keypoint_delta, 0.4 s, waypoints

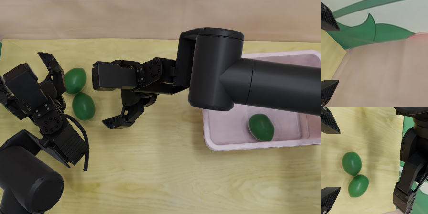R -128 856 212, -63 78 -4, -9 -3 100, 95. L -297 798 267, -52 47 71, 82 3 58, 90. Camera 971, 0 98 22, 100 0 0

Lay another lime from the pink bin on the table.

done
